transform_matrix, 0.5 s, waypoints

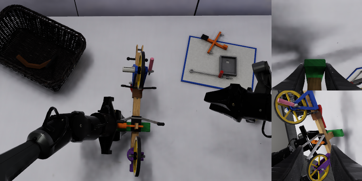R 314 -161 225, 31 79 -53, -16 -50 -85, 34. L 304 57 61, 24 -45 -86, 96 -2 28, 26. Camera 28 14 931, 40 0 -92, 1 -100 0
right matrix: 0.937 -0.165 0.307 0.314 -0.348 -0.499 0.794 -0.161 0.023 -0.851 -0.525 0.225; gripper: 0.034
left matrix: 0.146 0.960 0.238 0.304 0.891 -0.023 -0.454 0.057 -0.431 0.279 -0.858 0.061; gripper: 0.026

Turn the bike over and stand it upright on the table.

right matrix: 0.938 -0.164 0.307 0.314 -0.347 -0.499 0.794 -0.161 0.023 -0.851 -0.525 0.226
left matrix: 0.506 0.625 0.595 0.388 0.862 -0.350 -0.366 0.091 -0.020 0.698 -0.716 0.109; gripper: 0.000
